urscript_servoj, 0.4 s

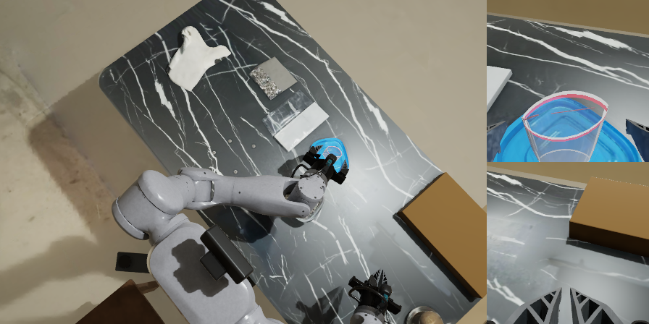R joints 13 26 -45 -133 66 16 -7, 353 -297 180, 78 22 -59, 29 -96 2, 6. L joints 71 -83 -42 -87 -52 20 70, 517 41 76, 79 21 -58, 26 -97 1, 83. Camera 76 -31 1351, 16 18 -97, 76 -65 0
servoj([0.2236, 0.4541, -0.7860, -2.3152, 1.1470, 0.2743, -0.1216]) # right
rq_move(237) # right
servoj([1.2349, -1.4500, -0.7309, -1.5245, -0.9076, 0.3492, 1.2140]) # left
rq_move(0) # left

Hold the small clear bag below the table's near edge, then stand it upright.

rq_move(241) # right
servoj([1.2117, -1.4574, -0.7362, -1.4689, -0.9053, 0.3313, 1.1823]) # left
